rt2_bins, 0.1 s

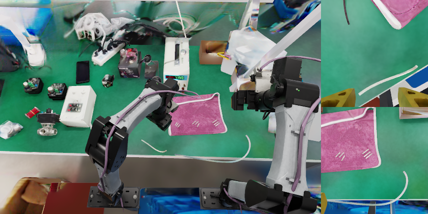R 277 -275 308, 46 0 -89, -1 -100 -1, 94. L 280 49 124, -1 1 -100, -64 -77 0, 39. Camera -86 35 887, 51 1 -86, 1 -100 0

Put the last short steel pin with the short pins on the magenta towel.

1 128 128 128 128 128 128 0 128 128 128 128 128 128 146
